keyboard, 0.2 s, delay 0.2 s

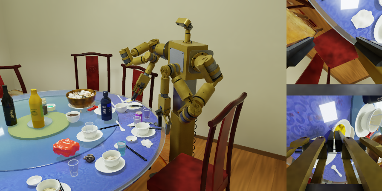R -83 754 1981, -47 88 -9, -86 -48 -15, 3. L 122 732 1376, 0 100 -1, -36 1 93, 91. Camera 877, 0 34 94, 100 0 0

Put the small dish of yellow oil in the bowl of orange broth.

R> a17 f1 w6 x3
